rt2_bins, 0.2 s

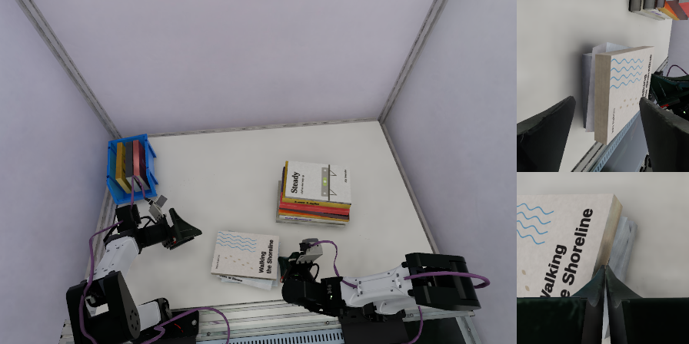R 155 -57 68, 88 31 -36, 12 -88 -46, 0. L 245 214 107, 42 -78 -46, -7 -53 84, 60. Camera -101 14 976, 54 -2 -84, -7 -100 -2

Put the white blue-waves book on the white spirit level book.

0 128 131 128 128 128 128 255 119 126 112 118 129 125 80
